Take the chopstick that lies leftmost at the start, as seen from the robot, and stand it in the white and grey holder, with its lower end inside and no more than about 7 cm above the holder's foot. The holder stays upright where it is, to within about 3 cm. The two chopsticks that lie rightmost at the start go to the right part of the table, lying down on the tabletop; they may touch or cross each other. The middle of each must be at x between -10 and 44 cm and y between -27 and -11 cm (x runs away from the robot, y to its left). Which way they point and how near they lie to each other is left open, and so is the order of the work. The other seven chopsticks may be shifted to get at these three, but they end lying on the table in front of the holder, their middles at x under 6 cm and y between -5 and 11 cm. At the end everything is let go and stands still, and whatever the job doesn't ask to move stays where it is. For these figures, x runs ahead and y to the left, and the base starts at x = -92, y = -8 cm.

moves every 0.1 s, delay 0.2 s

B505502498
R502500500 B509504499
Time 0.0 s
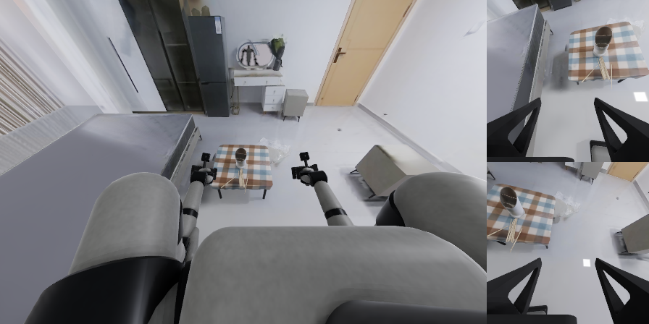C547 R585659383512566574598480503089e577604267 L442659380483567572597523502090e456604265

R503500500 B513507500
R503500500 B516508500
R503500500 B517509500
R502499501 B517509500
R502499500 B517509500
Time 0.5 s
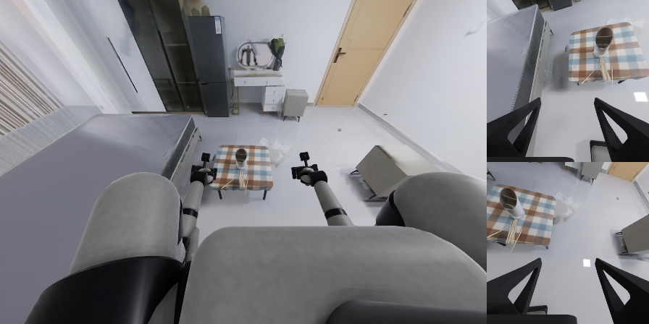C547 R584659385512566574598480503089e576604268 L441659381483567572597523502090e456604266

B517509500
B517509500
B517509500
B517509500
B517509500
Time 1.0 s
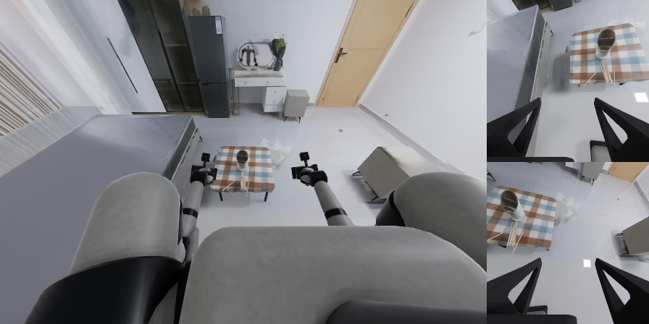C547 R584656387512566574598480502089e575602270 L440657384483567572597523501090e454602268

B517509500
B517509500
B517509500
B517509500
B517509500
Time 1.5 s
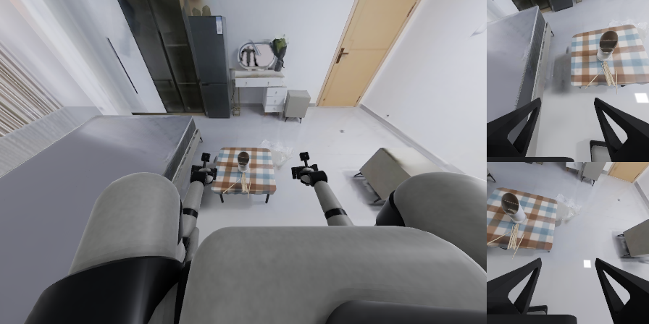C547 R582657386514566573598480500089e570602269 L439657387485567572597523499090e450602271

B517509500
B517509500
B517508500
B517508500
B517508500
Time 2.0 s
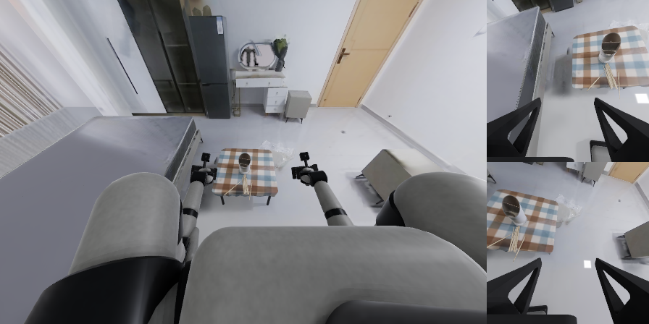C547 R587659384514566574598480500089e575605267 L443660384484567572597523500090e455604268

B517509500
B517509500
B517509500
B517509500
B517509500
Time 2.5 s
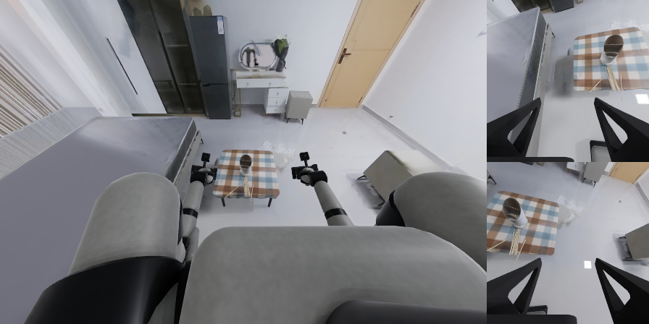C546 R584658386514566573598480500089e573604270 L441659386485567572597523499090e452603271

B517509500
B517509500
B517509500
B517509500
B517509500
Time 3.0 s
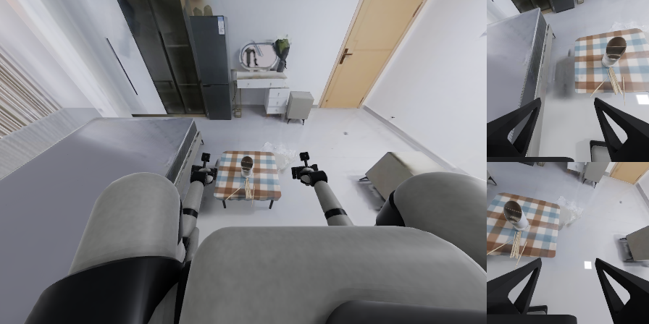C546 R583661386514566574598480500089e572607269 L440662385484567572597523500090e452606269

B517509500
B517509500
B517509500
B517509500
B517509500
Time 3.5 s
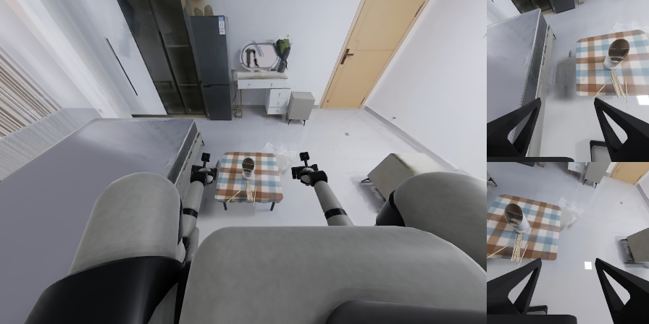C547 R584659382514566573598480499089e572605265 L440660383485567572597523499090e451605267

B517509500
B517509500
B517509500
B517508500
B517508500
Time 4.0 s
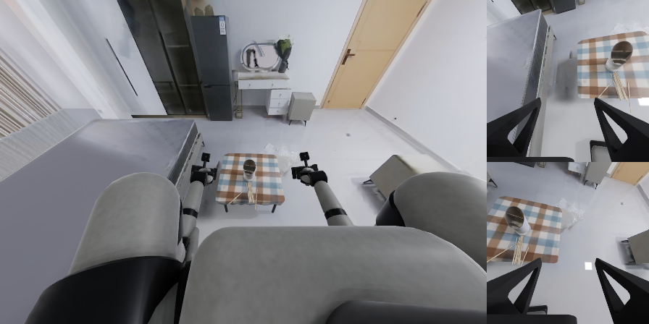C546 R586657389513566574598480501089e575603272 L442658388484567572597523500090e454603273

B517508500
B517509500
B517509500
B517509500
B517509500
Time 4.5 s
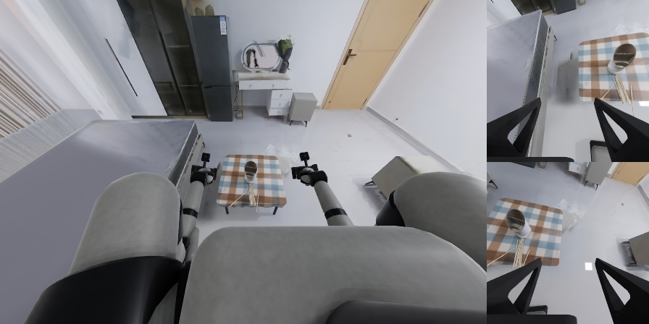C547 R581662380514566573598480499089e569607263 L438662381485567572597523499090e449607265

B517509500
B517509500
B517509500
B517509500
B517509500
